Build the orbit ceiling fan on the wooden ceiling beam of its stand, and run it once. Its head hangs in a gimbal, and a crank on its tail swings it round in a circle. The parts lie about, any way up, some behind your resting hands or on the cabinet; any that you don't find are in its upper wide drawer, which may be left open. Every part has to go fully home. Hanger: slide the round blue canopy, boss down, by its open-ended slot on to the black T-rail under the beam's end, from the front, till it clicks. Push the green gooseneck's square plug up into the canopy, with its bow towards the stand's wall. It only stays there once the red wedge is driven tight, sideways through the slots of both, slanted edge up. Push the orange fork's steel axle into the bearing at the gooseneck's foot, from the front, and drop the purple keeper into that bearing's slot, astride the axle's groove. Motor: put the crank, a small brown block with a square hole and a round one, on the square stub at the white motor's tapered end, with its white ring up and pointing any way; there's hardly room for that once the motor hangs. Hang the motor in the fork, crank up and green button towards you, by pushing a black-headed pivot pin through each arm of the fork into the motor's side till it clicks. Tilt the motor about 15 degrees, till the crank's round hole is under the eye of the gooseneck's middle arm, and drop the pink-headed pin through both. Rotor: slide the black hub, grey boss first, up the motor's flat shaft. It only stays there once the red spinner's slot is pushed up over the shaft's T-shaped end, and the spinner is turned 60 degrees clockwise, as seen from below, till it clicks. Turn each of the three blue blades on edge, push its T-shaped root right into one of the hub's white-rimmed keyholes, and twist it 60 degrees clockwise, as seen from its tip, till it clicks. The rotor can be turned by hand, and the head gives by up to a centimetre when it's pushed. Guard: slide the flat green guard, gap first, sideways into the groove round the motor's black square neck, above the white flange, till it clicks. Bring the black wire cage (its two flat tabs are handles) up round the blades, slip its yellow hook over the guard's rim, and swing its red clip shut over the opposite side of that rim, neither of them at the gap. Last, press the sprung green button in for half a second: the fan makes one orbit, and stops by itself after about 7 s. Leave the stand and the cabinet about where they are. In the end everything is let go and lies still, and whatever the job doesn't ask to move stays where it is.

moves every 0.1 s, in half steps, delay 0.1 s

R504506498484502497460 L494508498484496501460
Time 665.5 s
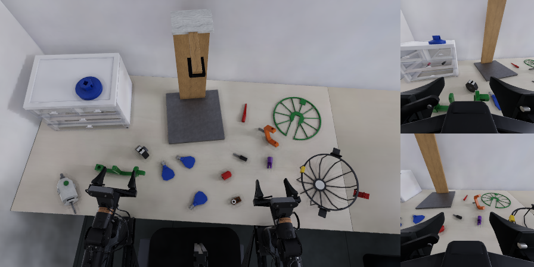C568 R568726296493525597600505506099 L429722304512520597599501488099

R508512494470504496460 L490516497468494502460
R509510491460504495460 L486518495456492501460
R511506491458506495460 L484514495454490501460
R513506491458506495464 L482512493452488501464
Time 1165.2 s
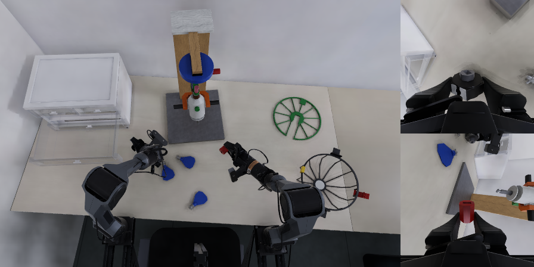C568 R530744335438538569474407527027 L439763335461586532566550444062

hold
hold
hold
hold
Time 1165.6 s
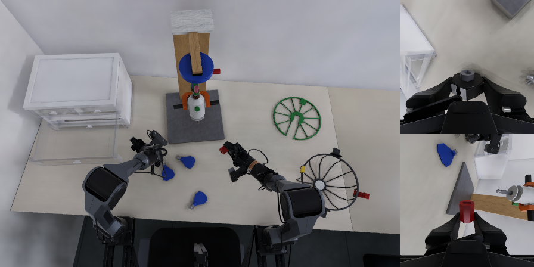C568 R530744335438538569474407527027 L438763335461586533566551445062

L504476498
L504452500
L516440505501502492490
L529434512505504486490
L552444523508508473490
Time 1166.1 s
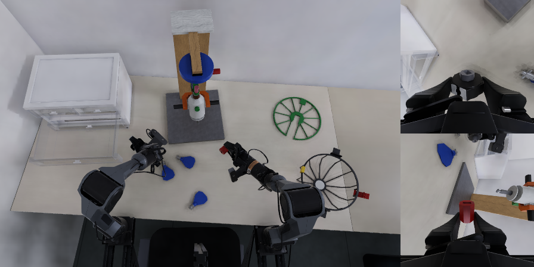C568 R530744335438538569474407527027 L439759335463587533567549444062

L566452528512510465490
L580456535515514459490
L589452543521514455490
L566458536518510465490
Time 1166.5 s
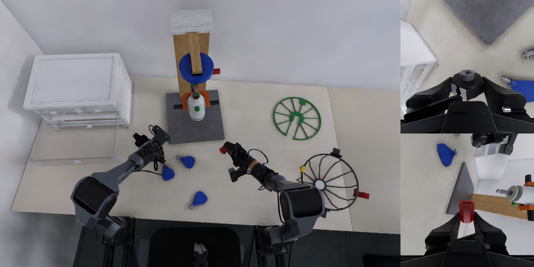C568 R530744335438538569474407527027 L451753338483591539572538442062

L570464532518510465490
L578466531518512463490
L570470526516510469490
L576474525516512465490
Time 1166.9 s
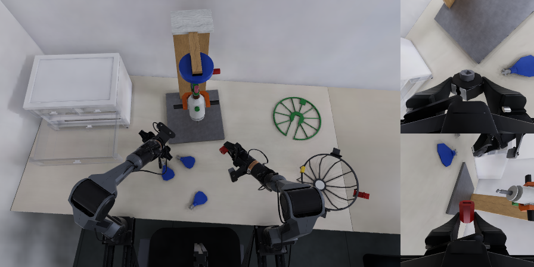C568 R530744335438538569474407527028 L459751341499589545575530442062

L586480525516512461490
L575484519514512467490
L579494515514510465490
L585502513514510463490
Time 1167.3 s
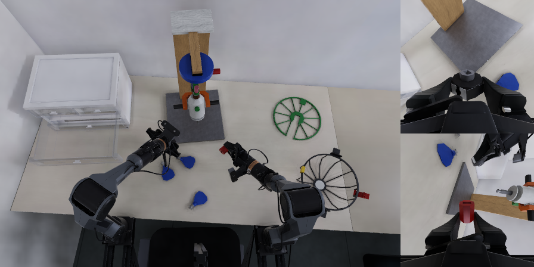C568 R530744335438538569474407527028 L471750345519584551577520439062

L573500511510508469490
L577492511512506463490
L583488513515506457490
L589482512519506451490
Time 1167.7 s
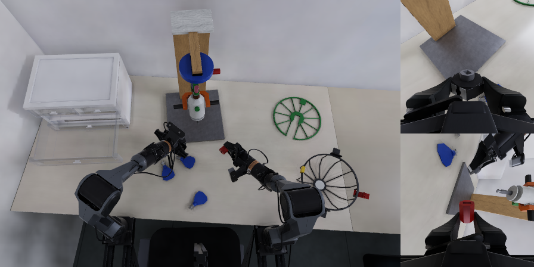C568 R530744335438538569474407527028 L483752346535576554578508437062

L591476510519506447490
L579466513521502447490
L569460516523498448490
L553454521527492450490
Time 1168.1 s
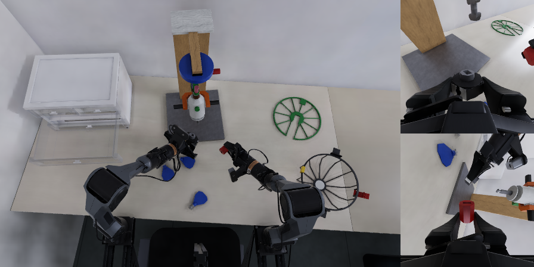C568 R530744335438538569474407527028 L494751347553561559577495436062

L542450523529490452490
L526444524533488456490
L511442523534484460490
L503442522532486468490
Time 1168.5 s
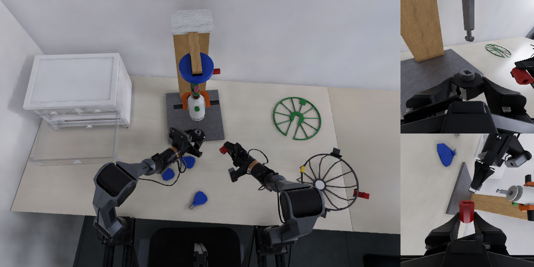C568 R530744335438538569474407527028 L500745349562536570578482440062

L497442520529486476490
L495446520521490485490
L495450518513494491490
L497462514510496495490
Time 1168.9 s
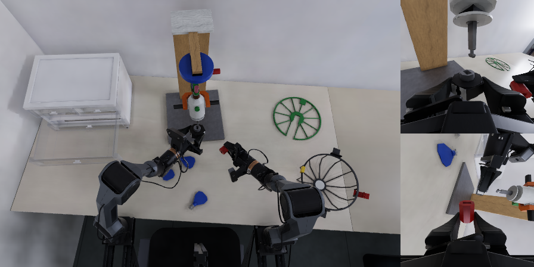C568 R530744335438538569474407527028 L500741351561524576579480442062

L501466510508498496490
L501470510508498496490
L501470510508498496490
L501470510508498498490
L501472510508498498490
L501472510508498496490
L501472510508498498490
L501472510508498498490
L501470510508498496490
L501472510508498496490
L501472510508498498490
L501470510508498498490
L501472510508498496490
L501472510508498498490
L501472510508498498490
L501472510508498498490
L501472510508498498490
L501472510508498496490
L501472510508498496490
L501474510508498498490
L501474510508498498490
L500474508508498498490
